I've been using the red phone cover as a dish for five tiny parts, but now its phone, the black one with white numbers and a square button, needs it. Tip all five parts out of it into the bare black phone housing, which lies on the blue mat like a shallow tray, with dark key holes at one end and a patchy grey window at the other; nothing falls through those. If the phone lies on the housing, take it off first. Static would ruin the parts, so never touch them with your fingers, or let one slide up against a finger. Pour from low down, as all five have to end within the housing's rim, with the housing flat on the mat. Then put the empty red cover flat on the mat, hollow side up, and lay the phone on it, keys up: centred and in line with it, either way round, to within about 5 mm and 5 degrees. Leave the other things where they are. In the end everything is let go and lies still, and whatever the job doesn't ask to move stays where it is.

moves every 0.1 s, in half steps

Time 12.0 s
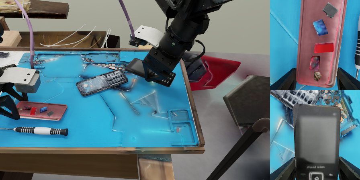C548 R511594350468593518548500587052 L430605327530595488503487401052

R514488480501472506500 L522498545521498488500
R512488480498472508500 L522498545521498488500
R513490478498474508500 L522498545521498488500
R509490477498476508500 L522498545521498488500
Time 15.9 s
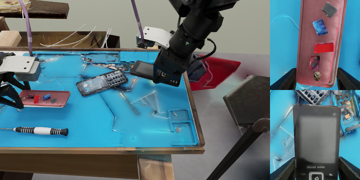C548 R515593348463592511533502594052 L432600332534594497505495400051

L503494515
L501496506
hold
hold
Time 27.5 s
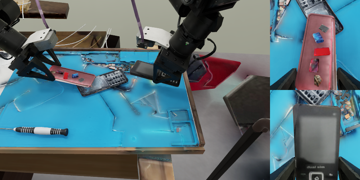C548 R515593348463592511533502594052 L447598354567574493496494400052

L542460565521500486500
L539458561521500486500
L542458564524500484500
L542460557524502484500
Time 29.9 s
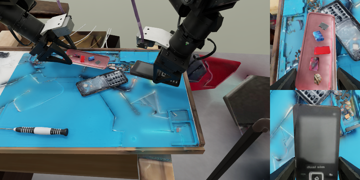C548 R515593348463592511533502594052 L456595368569572501495507400052

L498494500
L498494500
L498496500
L498496500
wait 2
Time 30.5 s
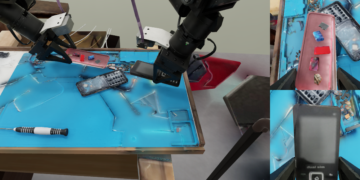C548 R515593348463592511533502594052 L456594368569572502495507400052

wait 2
L499498504513502509500
L499494506524506515500
L501490506532508523500
L501496504537510528500
L499500504539508530500
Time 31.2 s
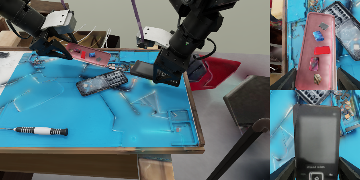C548 R515593348463592511533502594052 L457590368565576508490519402052

L497504504539506530500
L497498505541504531500
L496494509543504529500
L498490510547504528500
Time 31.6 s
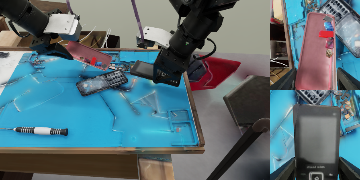C548 R515593348463592511533502594052 L459587365555581521481536409052

L498490512548502526500
L498490512550502524500
L499486514551502520500
L499484516553500519500
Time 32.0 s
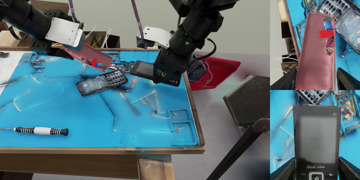C548 R515593348463592511533502594052 L460585363548580535473552419052

L498478518556500517500
L498476520558498518500
L498474522558498518500
L498482518550496514500
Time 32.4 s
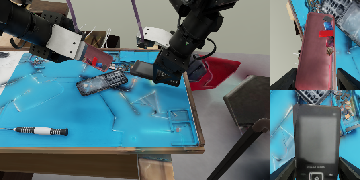C548 R515593348463592511533502594052 L461583361545575549466565432052

L499488516540494512500
L497492514533492509500
L498494512529492508500
L496494509527492507500
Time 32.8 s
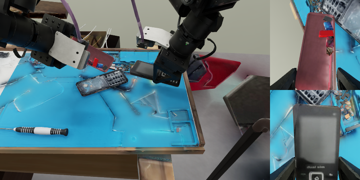C548 R515593348463592511533502594052 L463583360541569559462572442052

L497496505525492507500
L495494507524492505500
L494494511520492504500
L493492517516492501500
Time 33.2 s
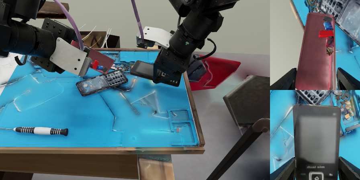C548 R515593348463592511533502594052 L463583358540567563460574447052

L492492519514492501500
L493494515512494500500
L493498513510494502500
L496498511508496502500
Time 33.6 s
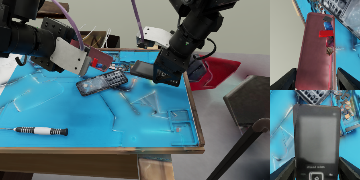C548 R515593348463592511533502594052 L462582359538565566460576448052

L498496510506496499500
L499500506
hold
L500506498
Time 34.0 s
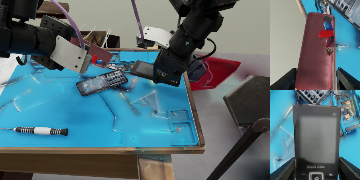C548 R515593348463592511533502594052 L462581361537562569461578451052

L500506498
L500508498
L500508498
L500506498
L500506498
L500504498
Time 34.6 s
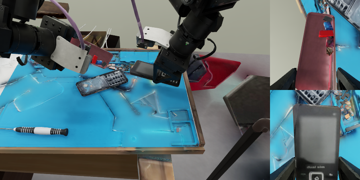C548 R515593348463592511533502594052 L462582361537563569461578450052

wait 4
L504494501507500504500
L505484503516500509500
L507494504524498513500
L505502505532496514500
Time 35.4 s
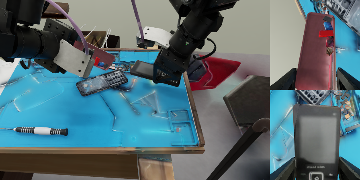C548 R515593348463592511533502594052 L464583359536561570458578454052

L504502503536494515500
L504496503538494514500
L501482504540494514500
L498484502538494514500
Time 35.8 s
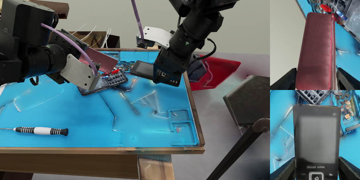C548 R515593348463592511533502594052 L466585357534552578453581466052

L494482499536494515500
L495482497536494515500
L495482493535492517500
L496482491536492515500
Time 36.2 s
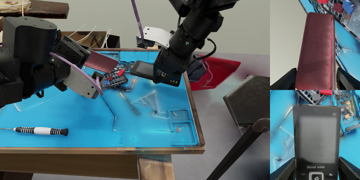C548 R515593348463592511533502594052 L468585355532544584448582477052

L493482496528492512500
L492480498524492511500
L492478498525494509500
L497478495525494509500
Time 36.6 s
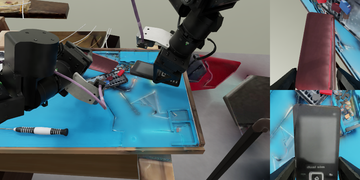C548 R515593348463592511533502594052 L468585352529536589443581486052

L496478499521494506500
L496478499523494507500
L496480497525494507500
L496484497523494507500
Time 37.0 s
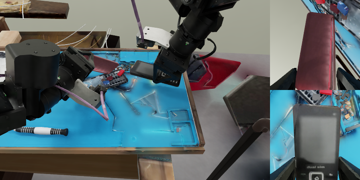C548 R515593348463592511533502594052 L469585351528530591440579492052

L496480501520494504500
L493478507514494501500
L493478507512494500500
L493480507510496500500
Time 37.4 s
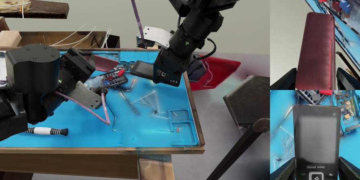C548 R515593348463592511533502594052 L469584351527526593439579495051

L493484505508496500500
L493490505
L495494503
L498498502
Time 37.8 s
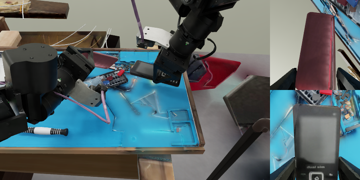C548 R515593348463592511533502594052 L469582351526523594439579497051

hold
hold
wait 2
L498492500489500496500
L494480501477500491500
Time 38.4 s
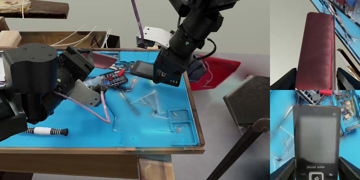C548 R515593348463592511533502594052 L468582351525524594439579496051

L500470492467500483500
L507466487458502477500
L514494470447504479500
L513520458438506482500
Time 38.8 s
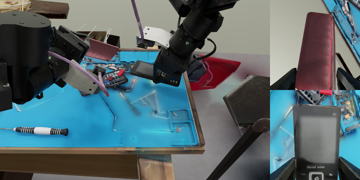C548 R515593348463592511533502594052 L469573350528534590449585484051

L511532445434506483500
L512530441434506481500
L514522440435506479500
L514516440435504477500
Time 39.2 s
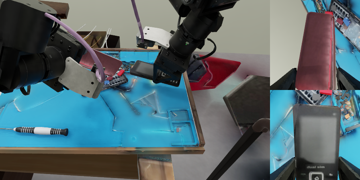C548 R515593348463592511533502594052 L470575344533552579455582464051

L517514436435504477500
L517512434436504475500
L517510434437502477500
L517508434437500477500
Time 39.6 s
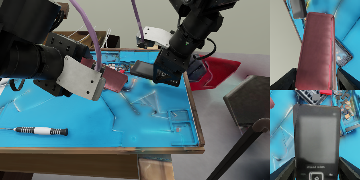C548 R515593348463592511533502594052 L473578335540570560463572441051

L518506440437498479500
L517506446435498479500
L510514461435500479500
L506522471435502479500
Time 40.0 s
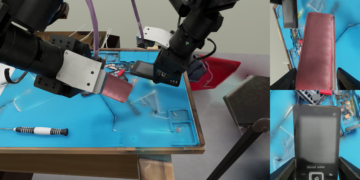C548 R515593348463592511533502594052 L474580331545579541471556423051

L505528475435504477500
L511522476436508473500
L515518474439510469500
L517514475440510466500
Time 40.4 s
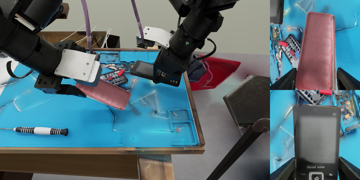C548 R515593348463592511533502594052 L473586332551583522477537410051

L520512471442512464500
L520508471442512462500
L522506470444514462500
L523502468446514463500
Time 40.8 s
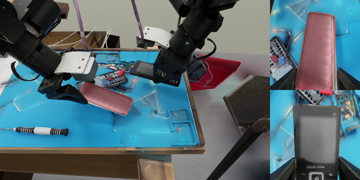C548 R515593348463592511533502594052 L473593331561579501481516403051

L523502468458512467500
L521500467467510473500
L518496473476508477500
L514496478481508482500
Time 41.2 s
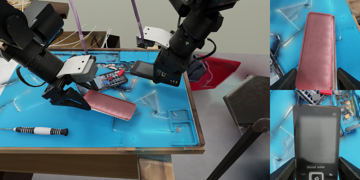C548 R515593348463592511533502594052 L475597329569572487479502402051

L510498480483506484500
L508500479485506485500
L508500479484504487500
L506500479482504486500
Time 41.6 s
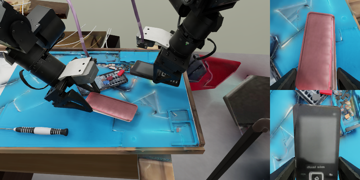C548 R515593348463592511533502594052 L476599329571569485478501402051

L505498476484504489500
L505494476484504489500
L505488476485504491500
L503488476485504491500
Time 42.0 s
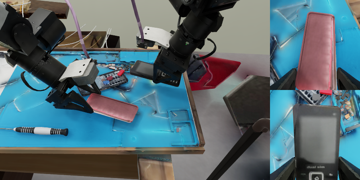C548 R515593348463592511533502594052 L476599329571568484478500402051

L503488476485504491500
L503488476485504491500
L502490480487502493500
L501494484491502496500
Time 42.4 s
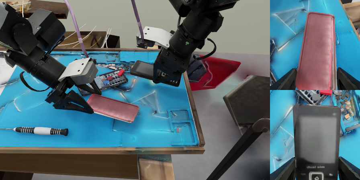C548 R515593348463592511533502594052 L477598327573565481477498403051

L500496490494502499500
L499498494
hold
hold
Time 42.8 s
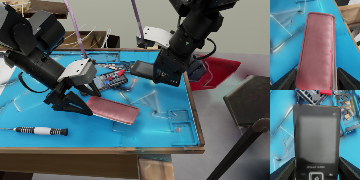C548 R515593348463592511533502594052 L477598326574564479477495403051

L501500504
L501500504
L501500504
L501500504
L501500504
hold
L502512511
L503520515
L503524517
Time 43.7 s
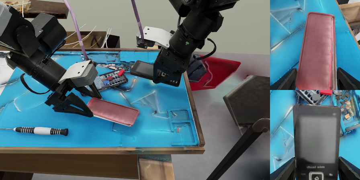C548 R515593348463592511533502594052 L477600326573565478476493403051

L502518511
L501510504
L500508498
L500510490
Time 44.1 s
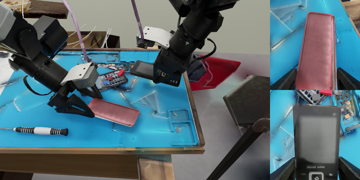C548 R515593348463592511533502594052 L477602327573564479476495403051

L498514489
L499516494
L498514498
L499512496
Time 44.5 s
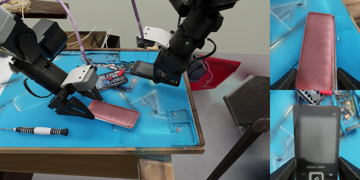C548 R515593348463592511533502594052 L477603327574564480476496403051

L497510493
L497508493
L497508493
L495508493
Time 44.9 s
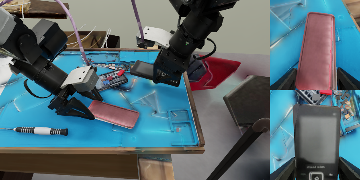C548 R515593348463592511533502594052 L477603327574564480476497403051

L497506493
L499504496
L498504500
hold
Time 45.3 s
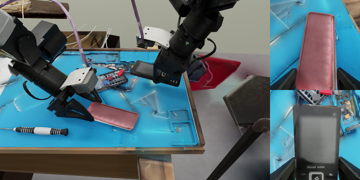C548 R515593348463592511533502594052 L477604326574564479477495403051

hold
L500502500500500500521
L500502500500500500521
L500500500500500500513
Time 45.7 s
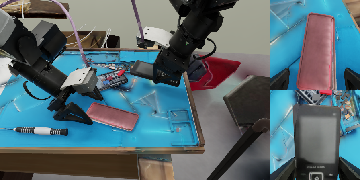C548 R515593348463592511533502594052 L477604326574564480477496403071

hold
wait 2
R497502516498486498500 L496470501
R492504529497474495500 L491440502
R490506531498474498500 L493436505
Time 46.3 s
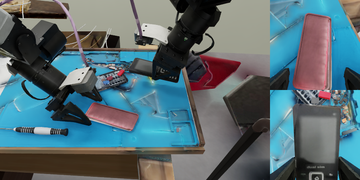C548 R513591351463592511528500596052 L476602325573565478477493403071

R493516533495468495500 L479424514505500497500
R497524526489462492500 L456426518
R494522531489458492500 L431436517
R495522527489458492500 L420440513
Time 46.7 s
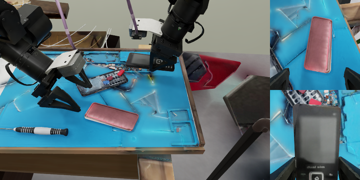C548 R511592359464593505512499599052 L469594329573565481481494402071

R500520512489462494500 L428450504503508496500
R501524506487466493500 L427452500503510495500
R502526502487470493500 L429452498503510495500
R502528500487474493500 L431456498503508495500
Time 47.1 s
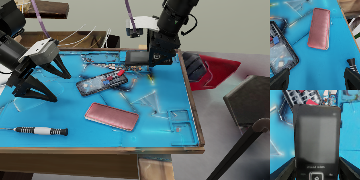C548 R510593363467594499497500600052 L456589332574565483481495402071

R503526495489482496500 L453466493501510496500
R506528491488488498500 L462472488499510496500
R506528489488492498500 L465478489498508498500
R504528493490494498500 L463480493498506500500
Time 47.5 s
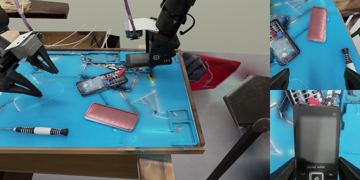C548 R510594364468595496491501600052 L450586332575564482479497402071

R504528493490496498500 L464480497
R503526495492496498500 L472482496498506500500
R503524495492496500500 L476484495496506499500
R503524496492496500500 L477486493496506499500
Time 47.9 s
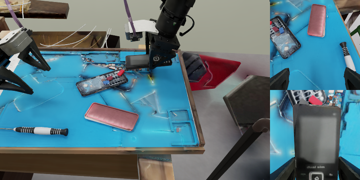C548 R510595363469595495490502599052 L446585333575564481478497402071

R503524496492496500500 L479484494
R503524496492498500500 L479484494
R501522494492498500500 L483484495
R501522494492498500500 L487486493
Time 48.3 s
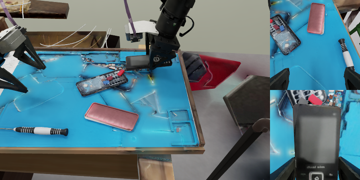C548 R510596364469595495490502599052 L443584334574564481478497403071

R501522494492498500500 L491488492
R501522494492498500500 L495490493
R501520494492498500500 L495490493
R501520494492498500500 L495490495
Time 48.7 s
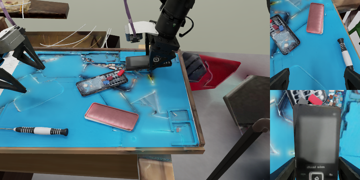C548 R510597364469595494489503599052 L443584333574564480477497403071

R501518494494498499500 L495490495
R503510495 L497492495
L499494496
L499496496
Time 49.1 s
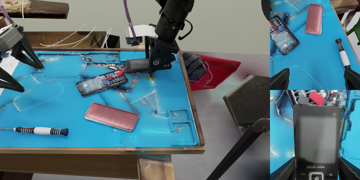C548 R510599363469595492488504599052 L443583333574564479476496403071

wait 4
R500504500
R500510500
R500512500
R500516500
R500522498
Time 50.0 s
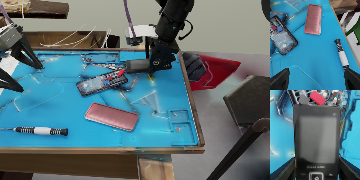C548 R510599363469595492488504599052 L442583333574563479476495403071

R500524498
R501526496
R501524496
R501524496
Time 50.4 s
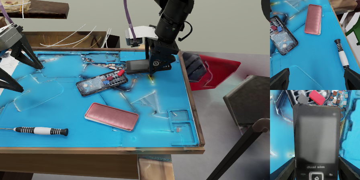C548 R510600363469595492488504599052 L442583333574563479476495403071

R501522496
R503520496
R501520494
R501520494
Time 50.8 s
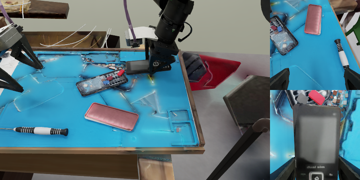C548 R510601363469595492488504599052 L442583333574563479476495403071

R503516495
R500510498
hold
hold
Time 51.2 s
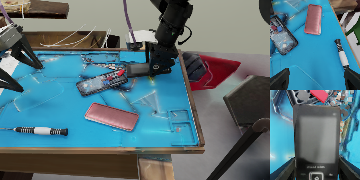C548 R511602363469595491488505599052 L442583333574563479476495403071

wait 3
R493498495500498500500
R487498491
R485498491500496500500
R484498491
R480498488500494500500
R478498486500494500500
R478498487
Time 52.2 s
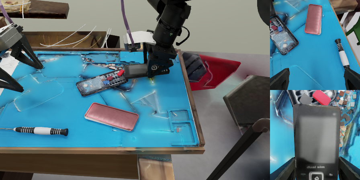C548 R509603362469595491487505599052 L442583333574563479476496403071

R482498488
R484498489500496500500
R485498491
R489498494
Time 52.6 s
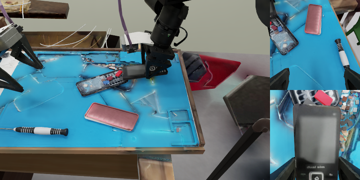C548 R508603361469595491486505599052 L442583333574563479476496403071

R491498494
R491498494
R491498494
R493498495
